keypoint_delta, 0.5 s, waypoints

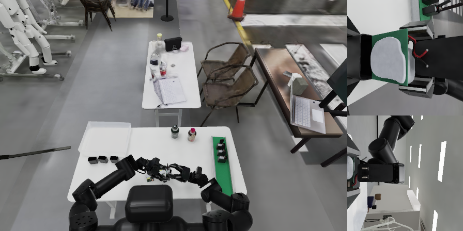R 9 1106 446, -95 -25 19, 20 0 98, 47. L -10 1203 451, 84 51 -16, -19 0 -98, 55. Camera 1307, 2 78 62, 100 -3 0

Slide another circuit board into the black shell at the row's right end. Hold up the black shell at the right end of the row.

R501515503509501539491501453 L500500500508500540492501459
